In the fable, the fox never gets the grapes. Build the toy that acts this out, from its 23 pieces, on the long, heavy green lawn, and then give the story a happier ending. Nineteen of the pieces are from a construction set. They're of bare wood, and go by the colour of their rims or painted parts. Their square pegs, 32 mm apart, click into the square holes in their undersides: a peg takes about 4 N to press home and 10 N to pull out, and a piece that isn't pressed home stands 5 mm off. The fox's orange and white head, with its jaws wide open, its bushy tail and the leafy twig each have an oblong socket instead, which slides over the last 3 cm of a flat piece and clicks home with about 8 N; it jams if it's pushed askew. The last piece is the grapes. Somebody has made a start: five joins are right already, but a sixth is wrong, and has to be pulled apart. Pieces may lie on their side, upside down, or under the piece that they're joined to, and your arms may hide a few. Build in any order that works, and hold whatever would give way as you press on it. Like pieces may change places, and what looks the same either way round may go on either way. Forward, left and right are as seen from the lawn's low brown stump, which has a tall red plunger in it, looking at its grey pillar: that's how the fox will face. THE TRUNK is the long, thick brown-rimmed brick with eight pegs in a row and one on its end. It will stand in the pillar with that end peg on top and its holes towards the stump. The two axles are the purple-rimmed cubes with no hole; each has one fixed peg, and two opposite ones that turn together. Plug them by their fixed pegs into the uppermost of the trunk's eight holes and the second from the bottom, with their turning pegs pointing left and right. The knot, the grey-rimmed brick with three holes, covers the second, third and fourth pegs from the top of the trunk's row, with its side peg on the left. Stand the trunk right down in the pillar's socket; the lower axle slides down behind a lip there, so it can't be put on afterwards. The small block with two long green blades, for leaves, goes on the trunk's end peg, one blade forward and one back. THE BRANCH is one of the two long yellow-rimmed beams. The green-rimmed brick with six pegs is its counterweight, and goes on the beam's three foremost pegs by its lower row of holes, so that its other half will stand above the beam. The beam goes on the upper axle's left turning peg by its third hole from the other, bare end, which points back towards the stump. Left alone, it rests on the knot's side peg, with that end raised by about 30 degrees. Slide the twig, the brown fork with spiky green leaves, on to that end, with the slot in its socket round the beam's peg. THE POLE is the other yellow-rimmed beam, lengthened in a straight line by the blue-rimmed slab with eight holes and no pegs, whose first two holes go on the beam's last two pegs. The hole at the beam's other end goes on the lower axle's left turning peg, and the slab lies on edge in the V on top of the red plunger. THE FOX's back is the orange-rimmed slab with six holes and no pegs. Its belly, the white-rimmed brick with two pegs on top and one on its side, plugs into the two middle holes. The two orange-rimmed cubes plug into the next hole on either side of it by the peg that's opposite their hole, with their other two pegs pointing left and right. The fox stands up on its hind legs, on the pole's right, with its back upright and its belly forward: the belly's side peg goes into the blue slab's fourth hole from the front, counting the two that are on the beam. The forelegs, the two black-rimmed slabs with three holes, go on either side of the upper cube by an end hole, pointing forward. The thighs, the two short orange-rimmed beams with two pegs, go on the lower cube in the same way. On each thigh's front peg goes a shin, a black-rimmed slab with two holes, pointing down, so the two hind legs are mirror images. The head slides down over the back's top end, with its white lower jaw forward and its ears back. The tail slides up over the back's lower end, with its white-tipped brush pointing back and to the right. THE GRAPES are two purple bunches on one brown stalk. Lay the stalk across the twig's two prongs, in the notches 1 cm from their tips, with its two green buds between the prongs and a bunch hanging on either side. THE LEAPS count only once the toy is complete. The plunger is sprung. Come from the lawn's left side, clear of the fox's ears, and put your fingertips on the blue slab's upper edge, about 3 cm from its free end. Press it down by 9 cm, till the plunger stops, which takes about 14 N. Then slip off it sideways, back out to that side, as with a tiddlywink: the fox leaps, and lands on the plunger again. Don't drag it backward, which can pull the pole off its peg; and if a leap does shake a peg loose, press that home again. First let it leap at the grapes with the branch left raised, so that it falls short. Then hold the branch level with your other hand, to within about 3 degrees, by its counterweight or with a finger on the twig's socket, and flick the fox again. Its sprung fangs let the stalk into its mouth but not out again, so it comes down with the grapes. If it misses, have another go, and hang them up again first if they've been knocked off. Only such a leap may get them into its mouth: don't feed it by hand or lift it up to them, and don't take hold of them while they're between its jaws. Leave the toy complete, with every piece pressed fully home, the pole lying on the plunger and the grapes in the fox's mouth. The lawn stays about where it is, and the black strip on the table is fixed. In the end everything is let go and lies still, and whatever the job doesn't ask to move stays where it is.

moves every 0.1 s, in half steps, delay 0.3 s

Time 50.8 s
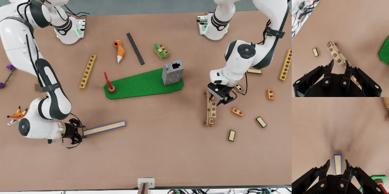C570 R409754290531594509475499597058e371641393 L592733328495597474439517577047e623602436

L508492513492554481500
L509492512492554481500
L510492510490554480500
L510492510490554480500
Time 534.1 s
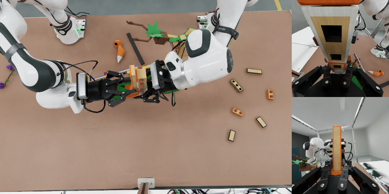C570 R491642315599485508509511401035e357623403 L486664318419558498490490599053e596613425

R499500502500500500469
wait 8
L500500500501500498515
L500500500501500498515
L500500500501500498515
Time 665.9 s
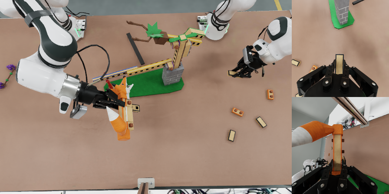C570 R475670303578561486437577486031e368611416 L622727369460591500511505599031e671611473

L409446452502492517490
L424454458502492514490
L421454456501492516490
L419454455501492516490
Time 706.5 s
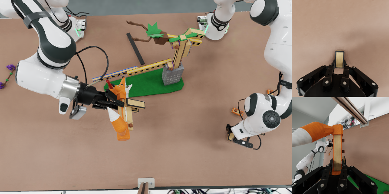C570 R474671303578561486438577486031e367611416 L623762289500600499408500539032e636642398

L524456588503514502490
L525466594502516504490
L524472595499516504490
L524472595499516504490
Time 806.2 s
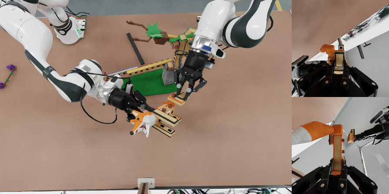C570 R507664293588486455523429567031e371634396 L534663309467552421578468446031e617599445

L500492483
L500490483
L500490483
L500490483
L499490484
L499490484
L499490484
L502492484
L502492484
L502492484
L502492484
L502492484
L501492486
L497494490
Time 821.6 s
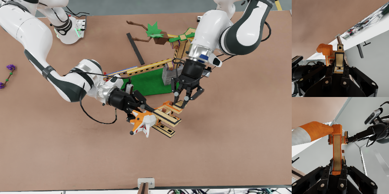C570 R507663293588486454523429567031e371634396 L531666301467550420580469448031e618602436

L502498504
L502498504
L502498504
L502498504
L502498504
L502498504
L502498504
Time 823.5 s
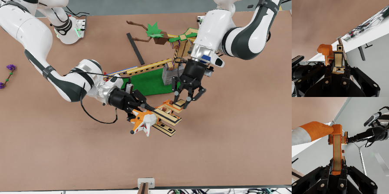C570 R507663294588485456522429567031e370634396 L532666302467556424579472445040e618602437

R495506494 L517498520508492489500
R496504492 L517500520504494491500
R494504491 L517502518503496492500
R494502491 L515504516502496494500
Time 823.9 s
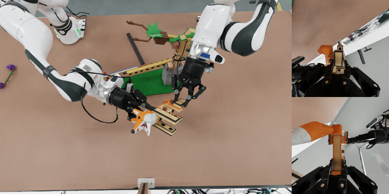C570 R507663294589485456521429567031e371634396 L533665303472562427579471446040e617600440

R494502491 L515504514502496494500
R494502491 L512504511501496496500
R494502491 L509504512501496496500
R494502491 L506504512
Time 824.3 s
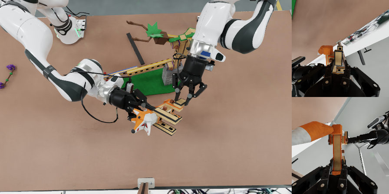C570 R508663294589485456521429567031e371634396 L534664305473563427579471446040e617600442

R494502491 L503504512
R496500492 L503502512
R498498493 L503502512
R499496494 L503502512
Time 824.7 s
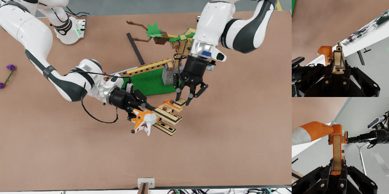C570 R507663294589485456521429567031e370634396 L535664305473563427579471446040e617599443

R499496494 L503502512
R499496494 L503504512
L504502511
L504502508
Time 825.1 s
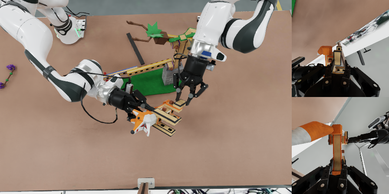C570 R507664294588485456522429567031e370634396 L535664305473563427579471446040e617599443

L502502507
L502502507
L502504507
L502504507
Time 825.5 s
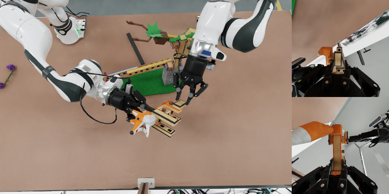C570 R507663293588485455522429567031e370634396 L535665305474563427579470446040e617599443

L502504507
L502502507
L502502507
L502502507
L502502507
L504502505
L502500504
L502500504
L502500504
L502500504
L502500504
L502500504
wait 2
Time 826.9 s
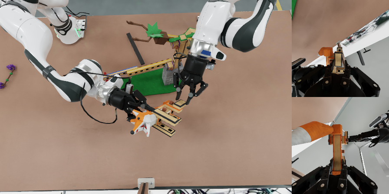C570 R507663293588486455522429567031e371634396 L535665306474563427579470446040e617599444

hold
hold
hold
hold
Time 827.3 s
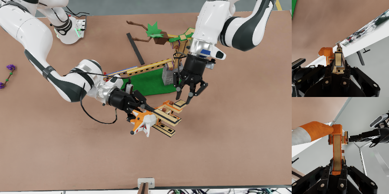C570 R507663293588486455522429567031e371634396 L535665306475564427579469447040e616599444

hold
hold
L502494507500494497500
L504488511501488498500
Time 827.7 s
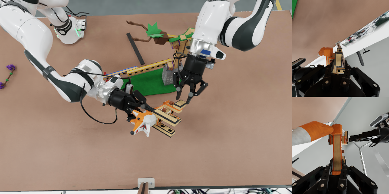C570 R507663293588485455522429567031e371634396 L535665306475564427579470447040e616599444

L507480520501476498500
L508470529498470499500
R492508507496498502490 L509464534499460502500
R485516514492494504490 L511458538498456503500
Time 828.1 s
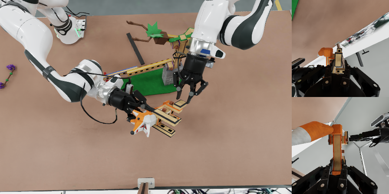C570 R507663293588485455522429567031e371634396 L536665307478565427582471450040e616598446

R471532526486486509490 L504442535499456512500
R458546536480480510490 L494424531497460520500
R446550542480476510490 L478410516497474528460
R441552549481474508490 L463404503499488532460
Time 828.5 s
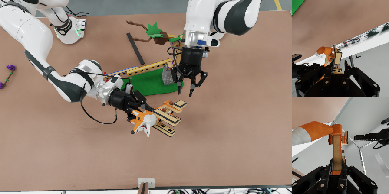C570 R507664293589486456523431569031e370634396 L538661313492566425591474468040e612597453

R442552551483474510490 L455406494499498534463
R457538548490478507490 L462432487501502526478
R457538551490478507490 L454434488502508527493
R457538555487476510490 L444430488503512530500
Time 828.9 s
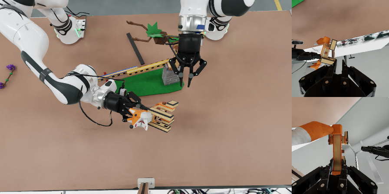C570 R501671296593486466520442579031e365635395 L535649317496564423597486482015e609596461

R450544560484472511490 L433418490502514534500
R456534549491478508490 L448436489501512526500
R452536551490478510490 L443438493502514524500
R451538556489478512490 L432440497502516527500
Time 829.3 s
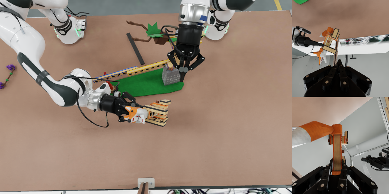C570 R496677300596487476515451586031e361635395 L530640317487564424599500484001e609596462

R447542561485474514490 L420432500503518530500
R453534553490478513490 L434444495502516524500
R451534553489478512490 L431448499504518521500
R448536556488478513490 L423452500504520521500
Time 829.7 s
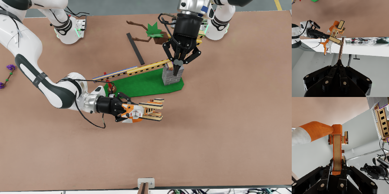C570 R492682304598489485509459591031e358635394 L522631319477562425597513481001e609596462

R443542563484476515490 L411448506504522521500
R449534555488480513490 L426460499505520516500
R447536555488480513490 L420462503505522514500
R444538558485478514490 L417464508504524511500
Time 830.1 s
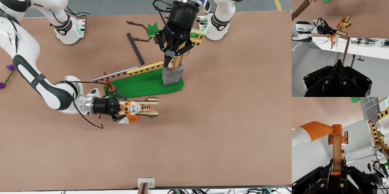C570 R487688308600493495502467594031e356636394 L514623323469561427595523478001e608596462

R441544563482476514490 L408460513504526511500
R448536553486480512490 L424468508504524508500
R447536555486480512490 L423468510504524505500
R444538558485478514490 L420466510503526502500
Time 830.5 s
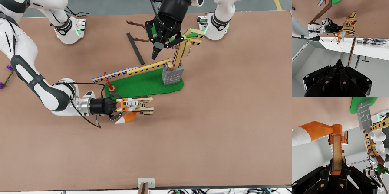C570 R482693311600497503497474597031e355635394 L505619326462559429592528473001e608596460

R441542563484476515490 L411462516503528502500
R448534553488480513490 L425468507502524501500
R444534558488480513490 L425470504500522500500
R440536567486478512490 L423470503497522498500
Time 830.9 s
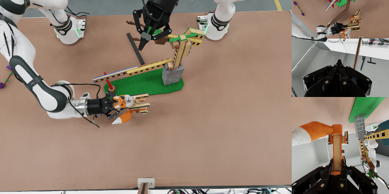C570 R477699316599503513488485598031e353636394 L494614333454559434589530465001e608597456

R434540575484476515490 L412468507497524498500
R441530566489482512490 L428476499498520499500
R445518574494488511490 L426478499500518500500
R449510585498490509490 L424478501501516498500
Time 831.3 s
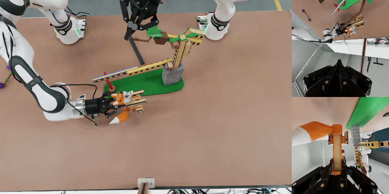C570 R472705321597509521480493598031e352636395 L484609339449559438586529458001e607598452

R451506593500492507490 L420480503501516498500
R452502594501492508490 L413484513503514500500
R454498588502496507490 L412492514504512498500
R457494581504498505490 L415500514504508498500
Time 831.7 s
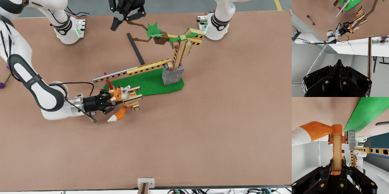C570 R468709327596513525475498597031e350633396 L474605344445560441583527451001e605600446

R465492564 L435506497503506500500
R469490552 L446516492503502500500
R473490542 L456526489
R475490536506502499490 L460528490502500497500
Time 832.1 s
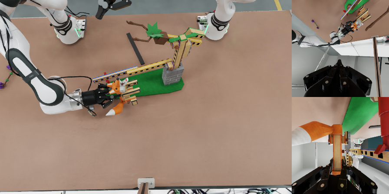C570 R464710335595515528472499596031e349628400 L464602352443562445580526446001e601603441

R475490534506502499490 L462528494
R476490532506502499490e501468526 L467524491
R474490531507502500490e502468527 L471522486501498498500
R476490529506502502490 L473522482
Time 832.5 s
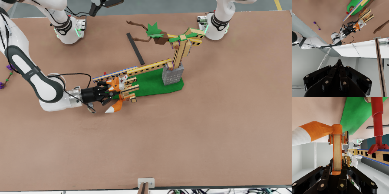C570 R463710338595516528472499596031e348626401 L459604356443563447580526446001e597605440

R476490529 L472522481
R476490529 L472522481
R476490529 L472524481501498498500
R475492526 L475522476
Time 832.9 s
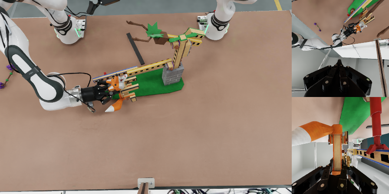C570 R463710339595515528472499596031e348625402 L457605359444564448580526447001e596605440

R476492525 L478518473
R475494524 L480516470
R476494522 L481516468
R476494522 L483516470
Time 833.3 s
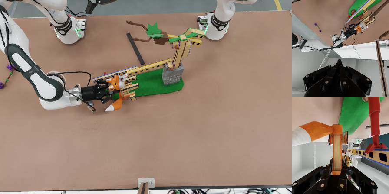C570 R463709340595516528472499596031e349624403 L455606361445565448581526447001e595605440

R476492522 L483518470
R476492522 L483518470
R476492522 L483518470
R476492522 L482518471
R476492522 L482516471
R477492520 L484516475
R484494515 L486514479
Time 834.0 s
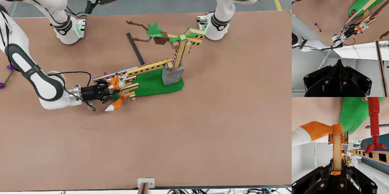C570 R463709341595515528472498596031e349624403 L455606360445565448581526447001e594606439

R491496508 L488512479
R499498504 L490512480
L489512482
R506500499 L489512482
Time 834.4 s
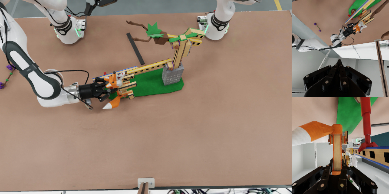C570 R460708343595515527473496596031e349621405 L454607359445565448581526447001e594607438

R505500496 L489512482
R505500496 L490512480
R505500496 L490512480
R505500496 L490512480
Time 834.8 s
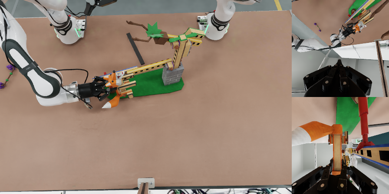C570 R460708344595516527473496596031e349620406 L454607359445565448581526447001e593607438

R505500496 L490512480
R505500496 L490512480
R505500496 L489512484
R505500496 L490508490
R505500496 L494504495
R505500496
R505502496
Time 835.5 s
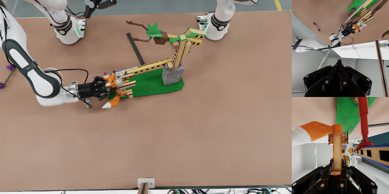C570 R460708344595516527473496596031e349620406 L453608357445565447581526448001e592608437

R504502495 L503496500
R504502495
R504502495
R504502495
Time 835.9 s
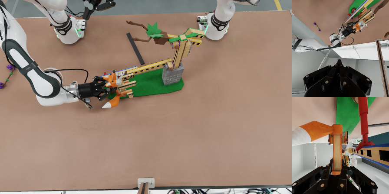C570 R460708344595516527473496596031e349620406 L452609357445565448581526448001e592608436

R504502495
R504502495 L493520520500498497500
R505500496 L483540540502494494500
R504500498 L474560558505492494500
L478554553505494494500
L482560551503492492500
L490564547502488491500
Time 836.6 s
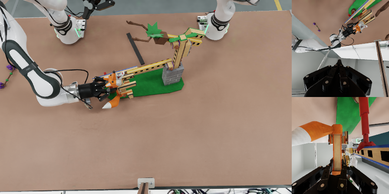C570 R460708343595515527473496596031e349621406 L451610359447566447582526449001e591608437

L489574552502486491500
L492560544500490493500
L495562546500488493500
L498566546500486490500
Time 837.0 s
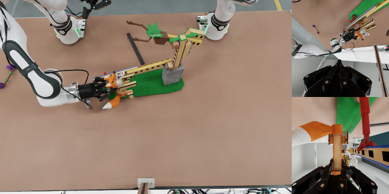C570 R460708343595515527473496596031e349621405 L447619368451569447585524453001e589609439

L499574552498484489500
L498560543499488492500
L497564545499486492500
L495568544497484490500
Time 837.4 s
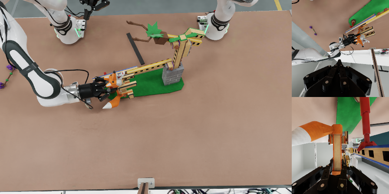C570 R460708343595515527473496596031e349621405 L445628375458571444589521459001e586609441

L493578550497482488500
L492564541497488490500
L491568543496486492500
L494570538494484491500
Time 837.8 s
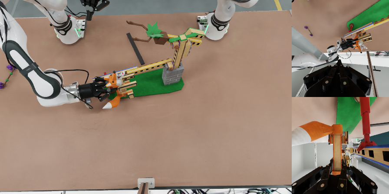C570 R460708343595515527473496596031e349621405 L443636382466573440593516466001e583610444

L493578542491480488500
L494564535494486491500
L491568536492484491500
L493570530490480490500
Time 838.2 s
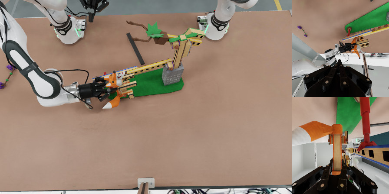C570 R460708343595515527473496596031e349621405 L442646390475572436596511474001e578612446

L494580528487478488500
L492566524492484491500
L492574517489482492500
L499578504484480491500
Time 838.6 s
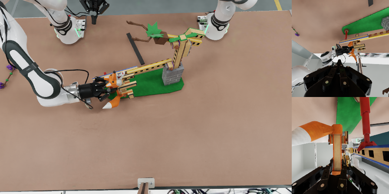C570 R460708343595515527473496596031e349621405 L442656396485569429599504483001e572615449

L503580500482478491500
L506590495479478492500
L511594486476478492500
L513588480478478493500
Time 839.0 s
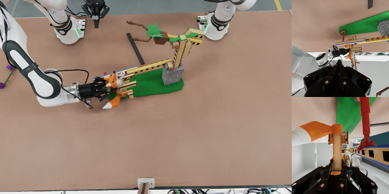C570 R460708343595515527473496596031e349621405 L441667399496563423600499494001e564622452

L518588469480482493500
L520586463484486495500
L525588456486488495500
L521562466492492497500
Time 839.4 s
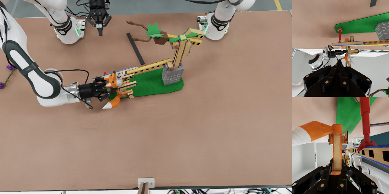C570 R460708343595515527473496596031e349621405 L443680398507552415600496506001e557629454

L525564464
L527566463
L534576458
L527568463
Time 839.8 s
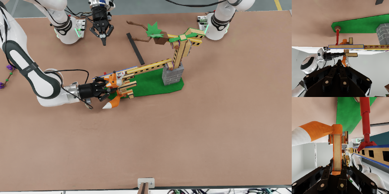C570 R460708343595515527473496596031e349621405 L445692393513545412599496513001e554635454

L528576459504506498500
L529582457504506498500
L533590455505506496500
L529576464505506496500
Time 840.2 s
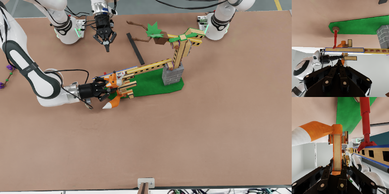C570 R460708343595515527473496596031e349621405 L448700388516543411599496515001e553637452

L528570466505504496500
L527560468506504499500
L524556468506504499500
L523552470506506499500
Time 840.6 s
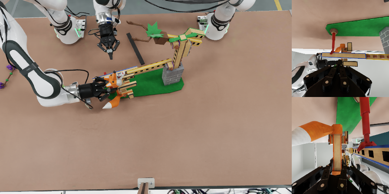C570 R460708343595515527473496596031e349621405 L452709383515543411599495515001e554638448

L522544474506506499500
L521536476507504498500
L520528477507504498500
L518524479506504499500
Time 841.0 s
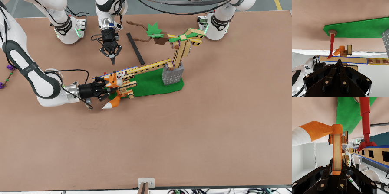C570 R460708343595515527473496596031e349621405 L453715379515543411599495515001e554639446

L518522476506504499500
L518524476507504498500
L521524476507504498500
L517522480507504498500
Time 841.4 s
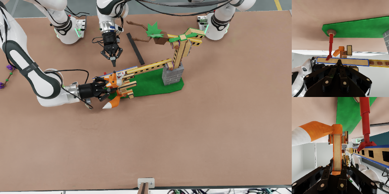C570 R460708343595515527473496596031e349621405 L454716376515543411599495515001e554639445

L515522486507506498500
L513520492507506498500
L514520495507506498500
L514518495507506498500
